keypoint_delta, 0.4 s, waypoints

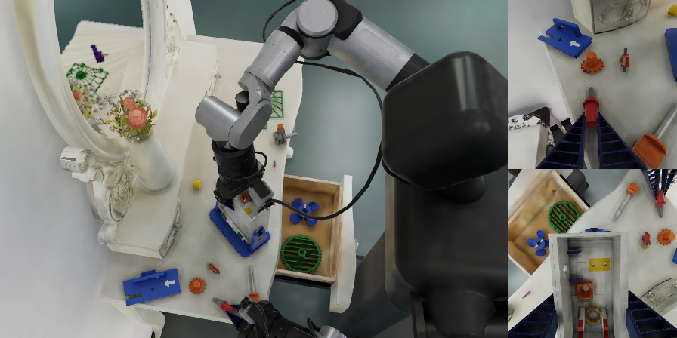R -26 952 447, 15 97 -18, -78 0 -63, 65. L -60 1113 211, -75 45 48, 57 8 82, 16. Camera 1124, 0 87 49, 100 0 0

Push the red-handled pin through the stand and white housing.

R500500500468500474532500526 L506473502494497492512501518
